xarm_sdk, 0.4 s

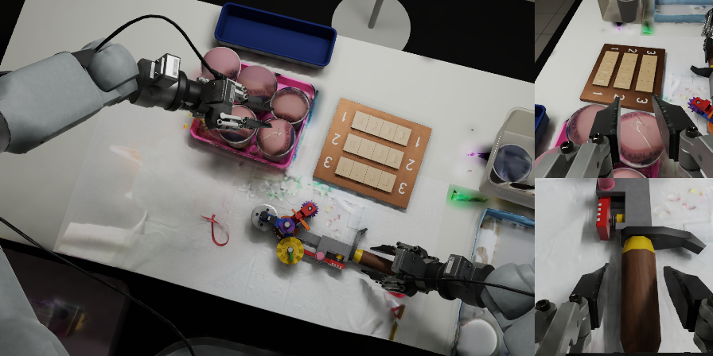R 319 -120 23, 8 70 -71, 99 -11 0, 47. L 495 137 203, 15 -82 -55, -98 -18 0, 26. Camera 142 42 1317, 22 6 -97, 26 -97 0
right.set_servo_cartesian([319.2, -119.9, 23.3, -179.9, -44.8, 83.5])
right.set_gripper_position(402)
left.set_servo_cartesian([495.5, 136.7, 203.4, -179.5, -56.6, -80.3])
left.set_gripper_position(220)

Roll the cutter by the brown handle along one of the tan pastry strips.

right.set_servo_cartesian([321.6, -112.8, 15.0, -180.1, -44.7, 83.5])
right.set_gripper_position(369)
left.set_servo_cartesian([495.6, 136.7, 203.5, -179.6, -56.5, -80.2])
left.set_gripper_position(230)
